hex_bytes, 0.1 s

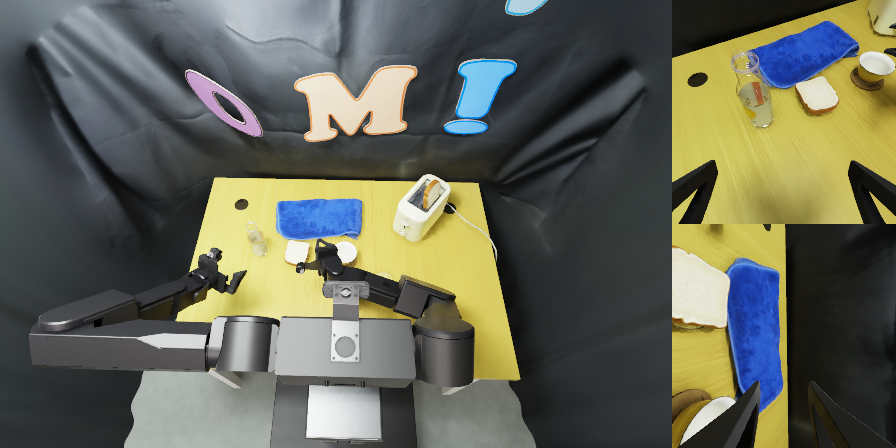R -71 1089 592, -34 37 86, 3 -91 41, 36. L -348 1047 500, 42 57 71, 86 1 -52, 99. Camera 1264, -1 85 53, 100 1 0

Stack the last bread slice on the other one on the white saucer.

72C87682F7C4732913A07800800800800800800002
